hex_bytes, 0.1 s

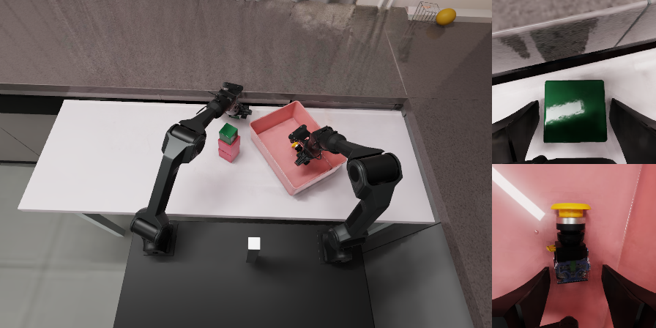R 263 896 503, 5 96 26, 75 -21 62, 56. L -26 909 715, 11 89 45, 96 1 -26, 78. Camera 933, 2 89 45, 100 -2 0

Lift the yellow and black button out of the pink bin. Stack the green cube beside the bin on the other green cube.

7F980180C7FF80D7FAD688008008007F87FF8089DD
